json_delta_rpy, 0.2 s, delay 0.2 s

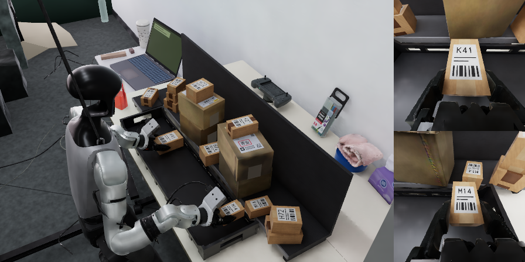R 300 -269 66, 90 3 -43, 3 -100 0, 44. L 266 149 41, 87 3 -49, 4 -100 -1, 56. Camera -117 -874 994, 35 69 -64, 89 -46 -1

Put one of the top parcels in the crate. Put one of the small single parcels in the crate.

{"right": {"position": {"x": 0.9, "y": -0.3, "z": -9.2}, "grip": 0.41}, "left": {"position": {"x": 0.3, "y": -0.9, "z": -1.7}, "grip": 0.56}}
